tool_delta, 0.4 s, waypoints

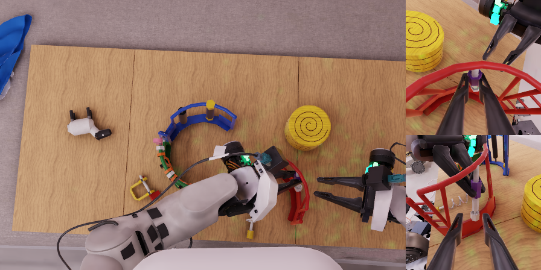R 201 963 84, -96 20 20, 25 26 93, 22. L 153 957 98, 85 48 22, 40 -32 -86, 12. Camera 1058, 0 98 18, 100 0 0

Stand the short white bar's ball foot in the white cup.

R500500500500500500501 L500501501500499501515
